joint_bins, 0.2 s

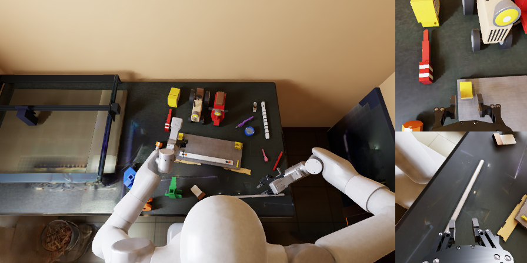R joints 102 67 -143 -95 27 -37 48, 281 -227 67, -22 64 -74, 83 52 20, 27. L joints -20 27 37 -97 -60 47 37, 527 144 47, 68 -12 -72, -18 -98 0, 34. Camera 36 52 1191, 42 0 -91, 0 -100 0

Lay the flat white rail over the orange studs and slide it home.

105 149 157 121 134 151 140 94 128 128 128 128 128 128 128 125
